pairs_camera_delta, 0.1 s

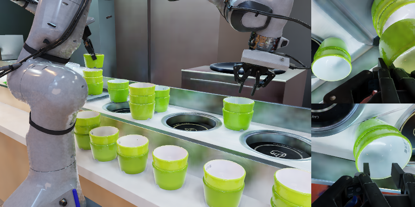R 325 -46 923, -8 80 59, -95 -24 19, 40. L -328 -246 1380, 30 85 44, -18 -40 90, 6. Camera 345, 0 -96 -27

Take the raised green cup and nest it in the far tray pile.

R: position x=+22 y=+6 z=-4 rotation rx=+0.6 ry=+4.7 rz=+0.0 grip=+1 | L: position x=-7 y=-3 z=+7 rotation rx=+0.4 ry=-2.2 rz=-1.2 grip=-6
